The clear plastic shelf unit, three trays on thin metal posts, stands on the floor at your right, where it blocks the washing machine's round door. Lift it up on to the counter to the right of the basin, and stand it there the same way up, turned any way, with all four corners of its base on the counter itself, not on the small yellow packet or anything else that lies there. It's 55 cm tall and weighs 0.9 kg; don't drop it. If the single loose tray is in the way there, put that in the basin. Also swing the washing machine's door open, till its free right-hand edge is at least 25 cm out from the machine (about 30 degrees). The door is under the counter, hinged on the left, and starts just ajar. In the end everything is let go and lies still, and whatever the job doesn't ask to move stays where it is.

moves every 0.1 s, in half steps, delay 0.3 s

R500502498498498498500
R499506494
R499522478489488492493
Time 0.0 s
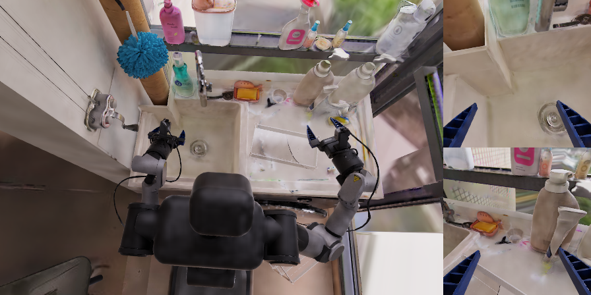C572 R608744356470526592595497532102e602752239 L448784363515561578598501480102e432776255

R496538464482478487493
R502544459477476483490
R499548456475476484493
R497548456477474481489e541438487
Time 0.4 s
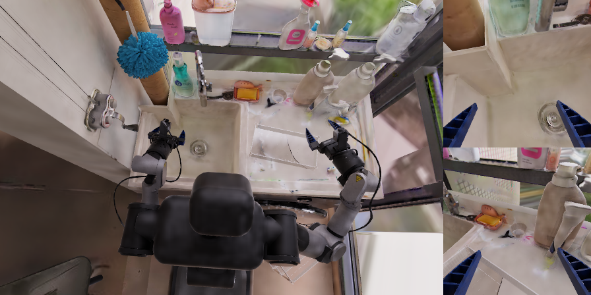C572 R607747353465533588592495538098e604749239 L448784363515561578598501480102e432776255

R497550456477472481492e541432487
R499556456475472482489
R495554456475472484493
R492548463477472483490e526442512
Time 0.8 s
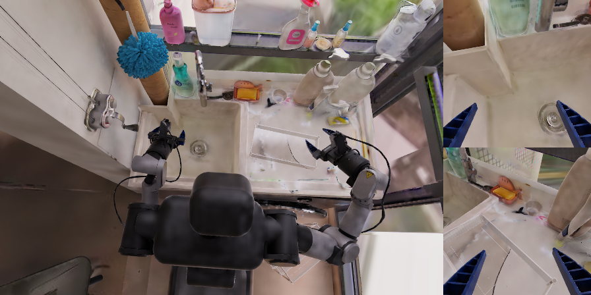C572 R606756345455550574582491556085e610740238 L448784363515561578598501480102e432776255

R491546467479470485493e527436514
R494552462479468483491
R490550465479468485494
R488544474483468484491
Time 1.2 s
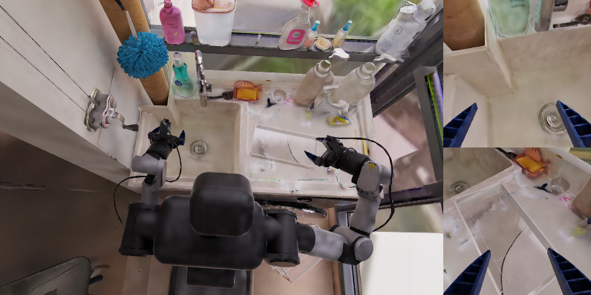C572 R605766337449566554567492574073e616729240 L448784363515561578598501480102e432776255

R488542478485470484494e514452534
R492524487491480491500e511448520
R500524486491484491494
R496526486491482491494
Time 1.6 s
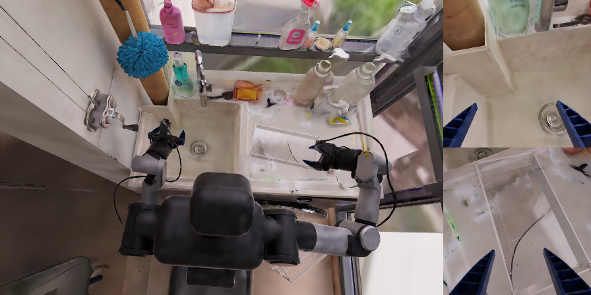C572 R602776330446578533548496588062e619722246 L448784363515561578598501480102e432776255

R492522489491482493500
R495516493493486495500e504468524
R497512494495488495500e505462517
R502514489495490493500
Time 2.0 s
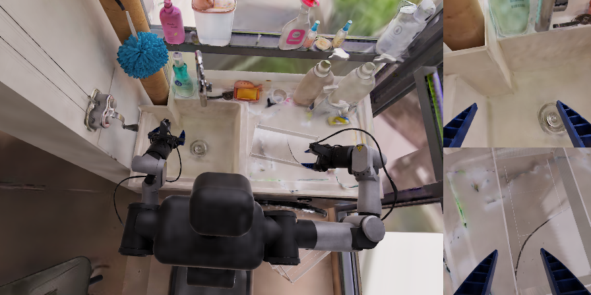C572 R601781327448583520535499594056e620716251 L448784363515561578598501480102e432776255

R497514492495490495500
R497512492495488495500
R495510495495490497500e499480518
R496506499e500478512
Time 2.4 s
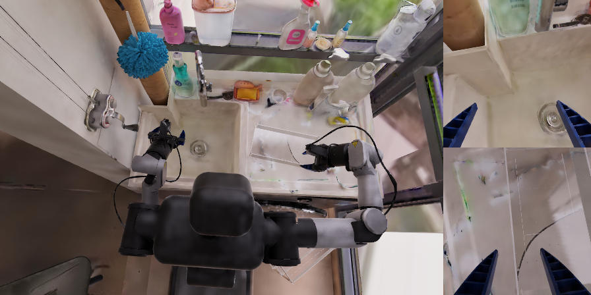C572 R600784326449585513527502596055e620712255 L448784363515561578598501480102e432776255

R504504497
R502500500
hold
hold
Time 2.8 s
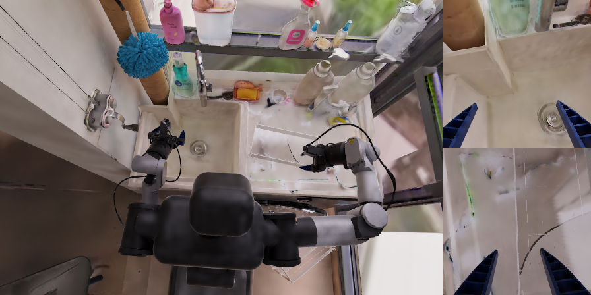C572 R599786325450586508522504597055e620710257 L448784363515561578598501480102e432776255

R492522503500498500491
R483546505500498500491
R474560504500498502488
R472564504500498500492e494524513
R478550503500498500492e496514513
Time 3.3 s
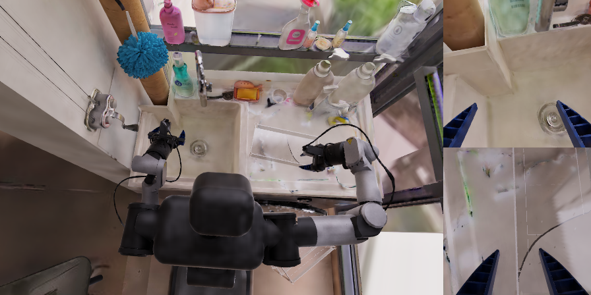C572 R599788325451587508521503598050e620712258 L448784363515561578598501480102e432776255

R484536501
R490518504500498502482
R494508501500500500484
R498502500500500500491
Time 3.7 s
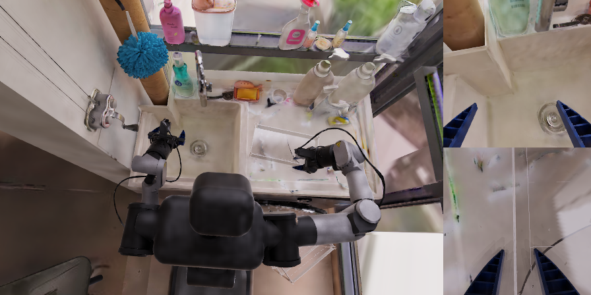C572 R595799326451587507520503598038e619716260 L448784363515561578598501480102e432776255

hold
hold
hold
hold
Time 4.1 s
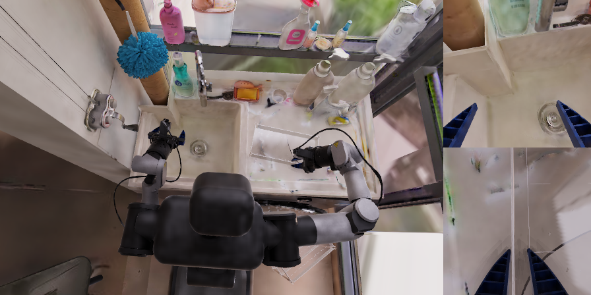C572 R594801327451587507520503598021e618718260 L448784363515561578598501480102e432776255

R500500500500500500479
R500500500500500500479
R500500500500500500492
hold
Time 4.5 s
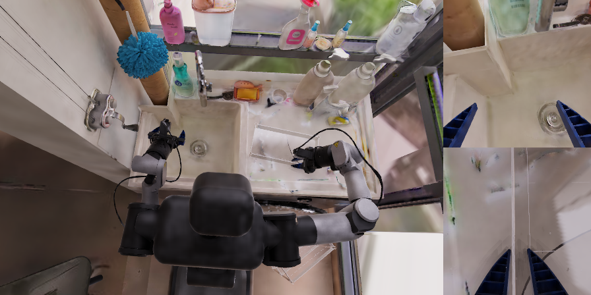C572 R594801326451587507520503598015e618718260 L448784363515561578598501480102e432776255

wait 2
R500496500
R500490500
R498470500502500500496
R496450503504500499496
R489446506506502499496e510444486
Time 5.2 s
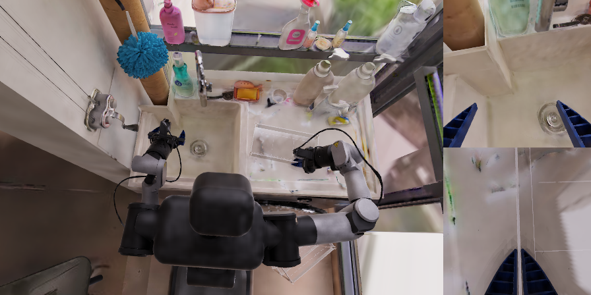C572 R594801326451587507520503598005e619717260 L448784363515561578598501480102e432776255

R482450503506504499496e508440485
R489472498
R498492498
R500496502
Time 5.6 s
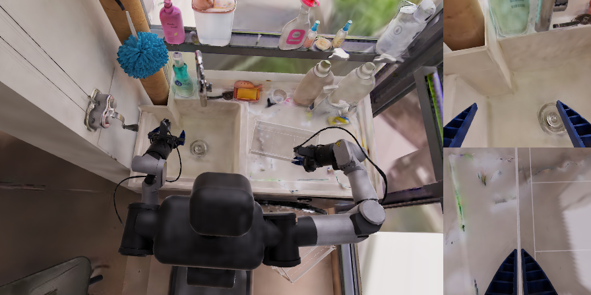C572 R591792327450586510521501598005e620711258 L448784363515561578598501480102e432776255

R500496502
R501496504
R501496504
R501496504
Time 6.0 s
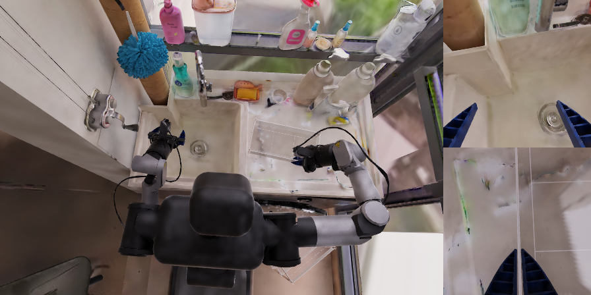C572 R591791326451587510521501598005e620707257 L448784363515561578598501480102e432776255

R500498502
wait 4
R492498501
R484498503
R458498505500496498496
R436496508500494498496
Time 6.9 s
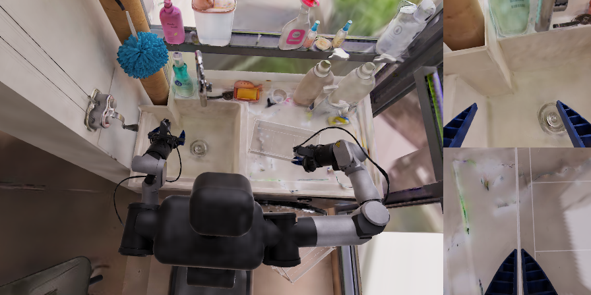C572 R590790326451586511521500598005e620707257 L448784363515561578598501480102e432776255

R428494507500492500496
R430496507500494500496
R426496508502494498496
R422496508502494498496
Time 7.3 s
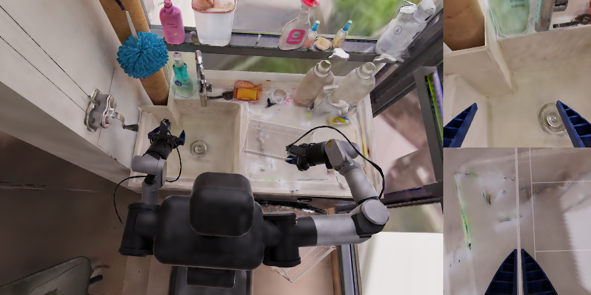C572 R582789327452587509520501598005e620707259 L448784363515561578598501480102e432776255

R422498506500494498496
R424500506500492498496
R424498506500492498496
R422500508500494498496
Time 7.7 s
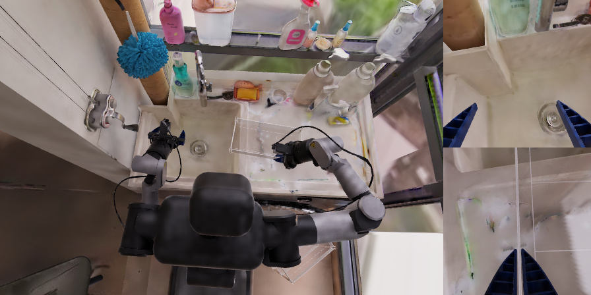C572 R568788329453588508518500598005e619710263 L448784363515561578598501480102e432776255

R422502508501494496496
R422502504499494496496
R422504504499492494496
R424506506501492494496
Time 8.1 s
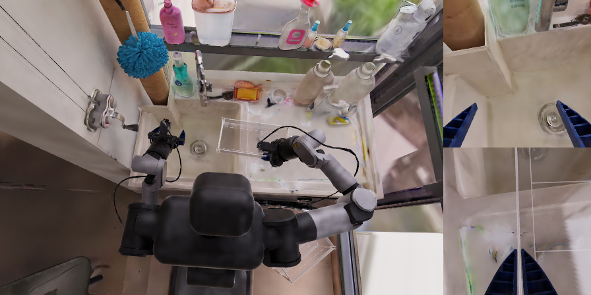C572 R553789331455589506515501599005e616716271 L448784363515561578598501480102e432776255

R422506504501492494496
R424508504499494494496
R422508504499494494496e455502562
R424508504499494494496e453492562
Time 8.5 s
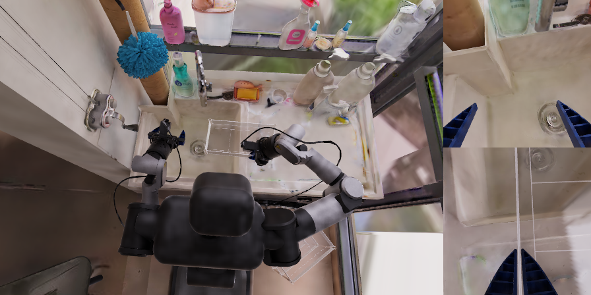C572 R538790332459591504512501599005e610721281 L448784363515561578598501480102e432776255

R426508506501494494496
R426508506501494496496
R426508506501494496496
R426510506e441492548
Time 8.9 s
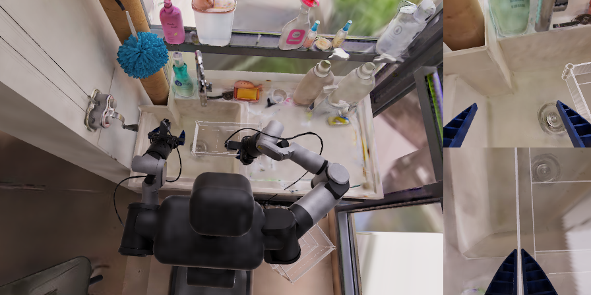C572 R523792332463593502510501600005e600723293 L448784363515561578598501480102e432776255

R426512506500496498496e442486546
R430514505500494498496
R432526505500496502496
R436538504501496506496
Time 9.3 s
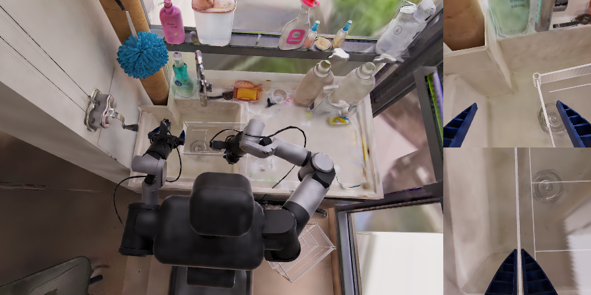C572 R509793334465594502508501600005e589725302 L448784363515561578598501480102e432776255

R443544501499496506496
R457556499499498508496e476528500
R471568498500498510496e488536490
R481574497500498510496
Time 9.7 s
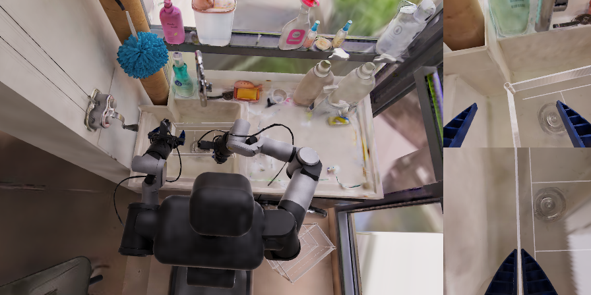C572 R495799335462593501505501600005e580727306 L448784363515561578598501480102e432776255

R487568494499500508496
R493558495
R497550496498500502496
R497540496501500504496
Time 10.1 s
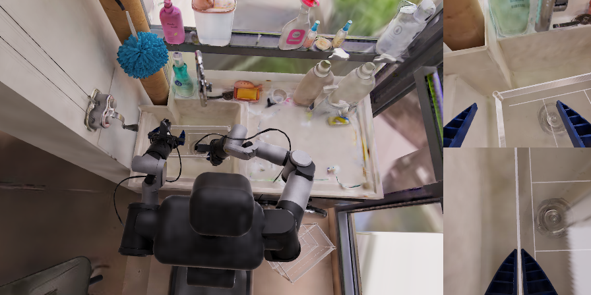C572 R489811335455589501504501600005e576734305 L448784363515561578598501480102e432776255

R499532494
R497526494
R495514497
R498514498500498502496
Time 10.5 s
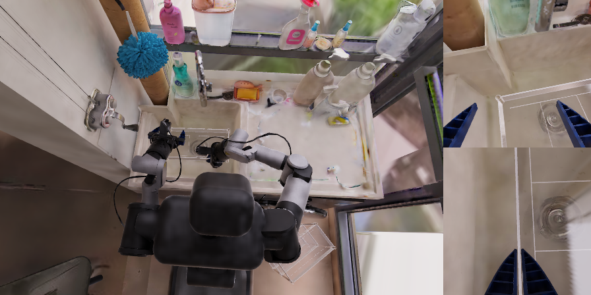C572 R489820335453588501504501600005e575739302 L448784363515561578598501480102e432776255

R498516498
R499518496
R497516496
R497518496
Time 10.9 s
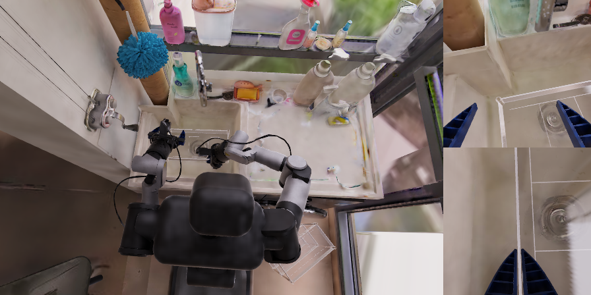C572 R489823335452588501504501600005e575741301 L448784363515561578598501480102e432776255

R497512496
R497506496
R498502498
R498502498
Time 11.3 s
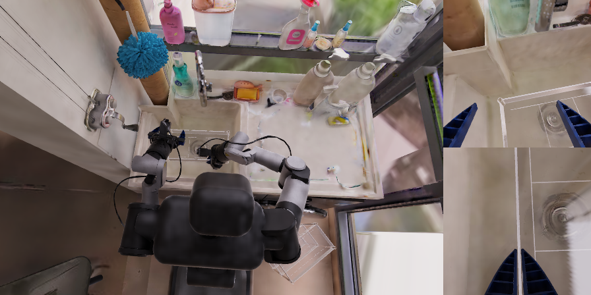C572 R489826335452588501504501600005e574742301 L448784363515561578598501480102e432776255

hold
R498508498
R500512500
R500510498
R500510500
R500512500
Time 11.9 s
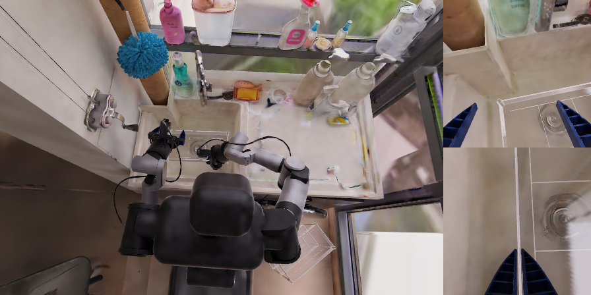C572 R488827335452588501503501600005e573742301 L448784363515561578598501480102e432776255

R502510498
R500510498
R498512500
R500508498
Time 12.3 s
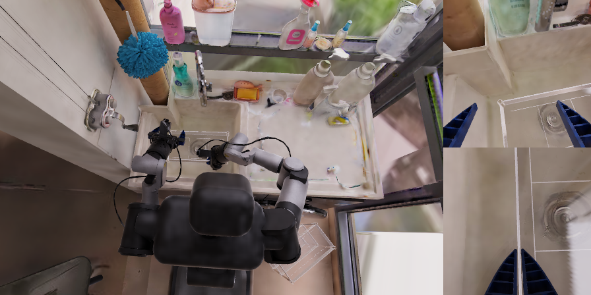C572 R488829335452588501503501600005e573743300 L448784363515561578598501480102e432776255

R502510498
R500512500
R500510498
R500510498
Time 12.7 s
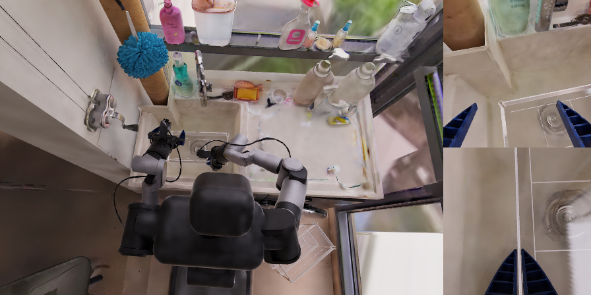C572 R488831335452588501503501600005e572744300 L448784363515561578598501480102e432776255

R500512500
R502510498
R503512495
R500500500
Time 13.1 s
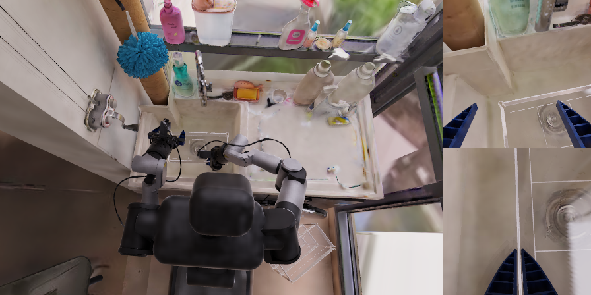C572 R488833335452588501503501600005e571745299 L448784363515561578598501480102e432776255

R500500500500500500496
hold
hold
hold
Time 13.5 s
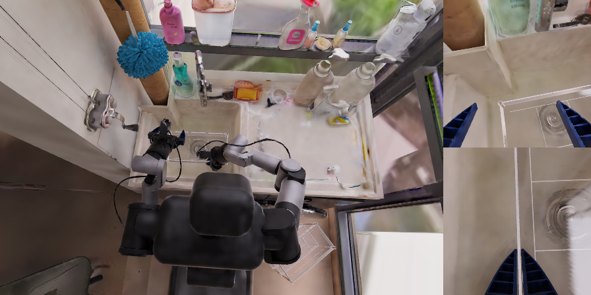C572 R488834335452588501504501600005e571746299 L448784363515561578598501480102e432776255

hold
R500500500500500500540
R500500500500500500540
R502500500500500500532
R502500500500500500512
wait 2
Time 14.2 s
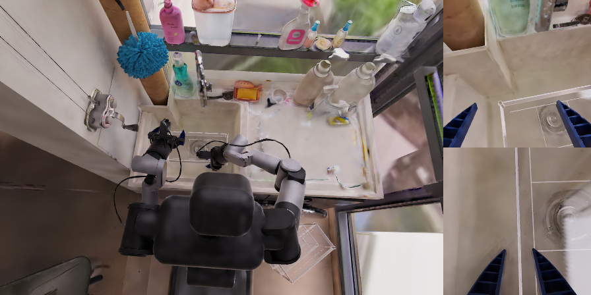C572 R487833335451587501503500600038e571746299 L448784363515561578598501480102e432776255

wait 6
R502488500
R506474499
R512448500
R516428501
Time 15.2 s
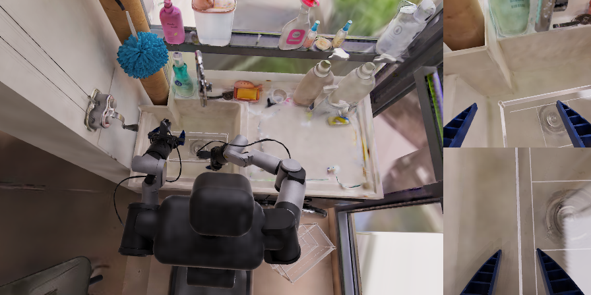C572 R488833335451587501503501600045e572745299 L448784363515561578598501480102e432776255

R529408504
R541396504
R558396505498498502511
R565404504497498505511e562458482
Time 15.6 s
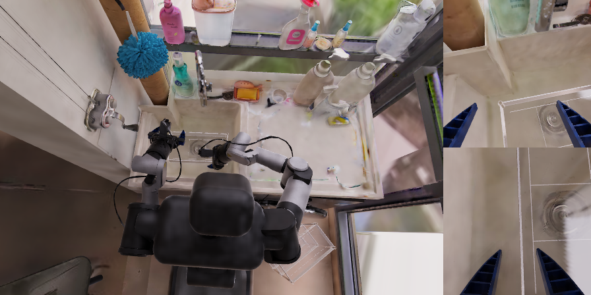C572 R491822334452587501504501600045e578740300 L448784363515561578598501480102e432776255

R569424499498498502511e559466474
R563440490498498502506
R562456480496496499500
R561466476
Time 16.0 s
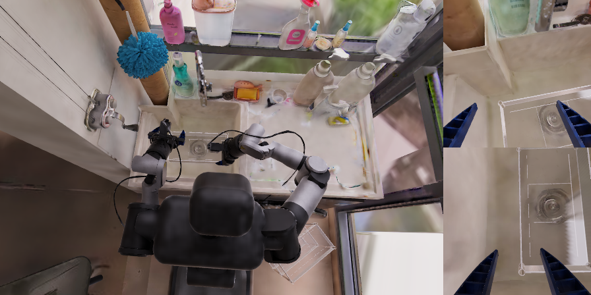C572 R503803334450587498502503600056e590731298 L448784363515561578598501480102e432776255

R558470472498496498500
R559476464497494496500
R558482460497494494500
R558484458497494494500
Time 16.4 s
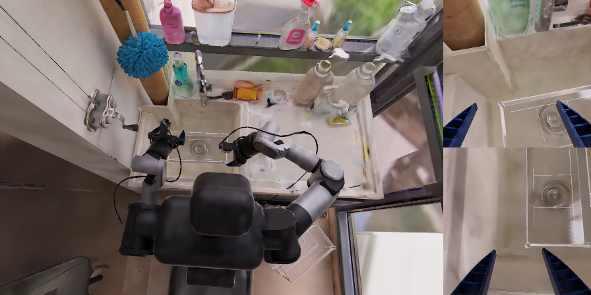C572 R515794330450587495499505600060e600724293 L448784363515561578598501480102e432776255

R556488457497496494500
R555490453497496494500
R555492451497494494500
R555494451497494492500
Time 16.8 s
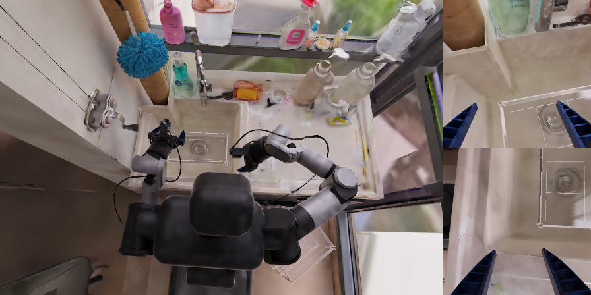C572 R527790322453588491495507600060e608718286 L448784363515561578598501480102e432776255

R555494451497494492500
R555494451497494492500
R555494451495496493500
R553494449495496493500
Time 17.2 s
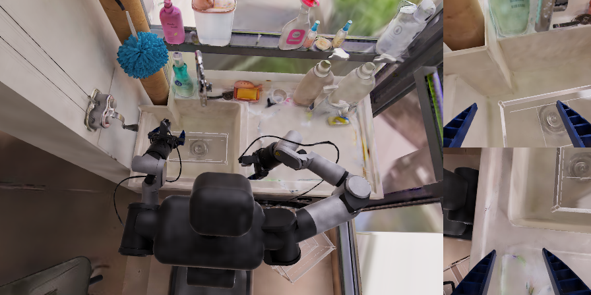C572 R538788312458590488491509599060e614711277 L448784363515561578598501480102e432776255

R553494451497496492500
R553494449497496492500
R555494449495496493500
R554496447495496493500
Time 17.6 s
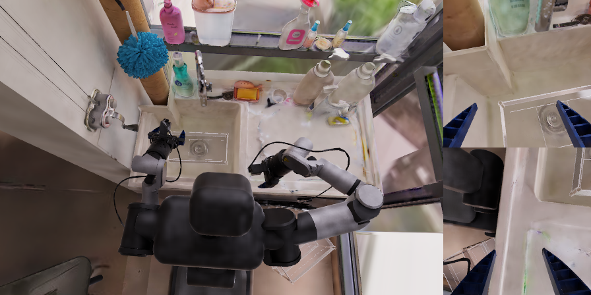C572 R549787302463591484488513598060e618703269 L448784363515561578598501480102e432776255

R553498449495496493500
R552500445494496491500
R552502445494496491500
R552504443493494491500
